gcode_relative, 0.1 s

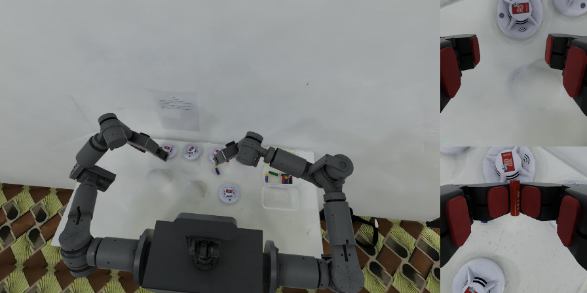R 552 -23 64, 32 22 -92, 54 -84 -1, 2. L 526 333 98, 28 -12 -95, -38 -93 1, 106. Camera -135 -40 1271, 53 4 -85, 9 -100 1

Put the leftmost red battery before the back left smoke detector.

T1 G91 G1 X-17.6 Y44.9 Z1.6 A2.2 B-2.4 C5.6 S0.4
